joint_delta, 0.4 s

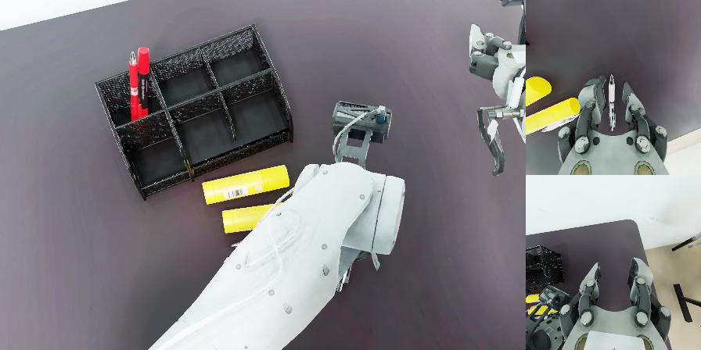R joints -75 -78 100 -113 -80 4 64, 522 -358 213, 82 -12 -56, -15 -99 -1, 51. L joints 36 -112 -24 -41 42 26 -56, 411 -190 21, 21 -26 -94, -47 -87 14, 27. Camera 221 0 914, 28 -8 -96, -26 -97 0

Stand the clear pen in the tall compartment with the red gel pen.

R500500500500500500500499 L490504534509455501521473
